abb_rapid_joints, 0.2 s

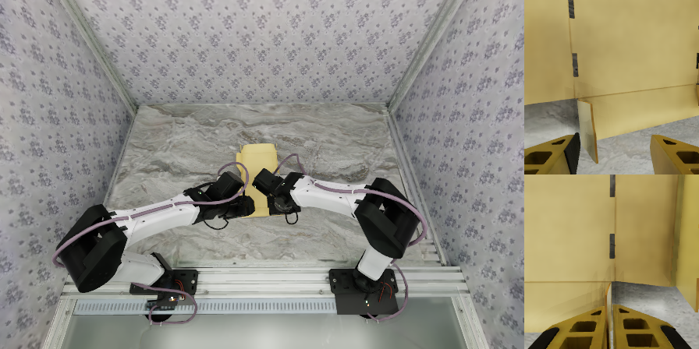R joints 52 100 62 -43 13 47, 234 -67 38, 26 -2 -97, 6 -100 4, 1. L joints -47 82 41 -20 4 -51, 220 66 54, 29 -40 -87, 2 -91 42, 45. Camera -113 -3 855, 50 1 -86, 0 -100 -1
T_ROB_R: MoveAbsJ [51.9,99.8,61.9,-43.2,12.5,46.9], vmax, fine, tool0;
T_ROB_R: g_MoveTo 0.6;
T_ROB_L: MoveAbsJ [-46.6,81.6,41.0,-19.9,4.4,-50.7], vmax, fine, tool0;
T_ROB_L: g_MoveTo 44.9;

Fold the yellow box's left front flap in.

T_ROB_R: MoveAbsJ [51.8,99.5,61.1,-44.0,12.8,46.8], vmax, fine, tool0;
T_ROB_R: g_MoveTo 0.0;
T_ROB_L: g_MoveTo 45.0;
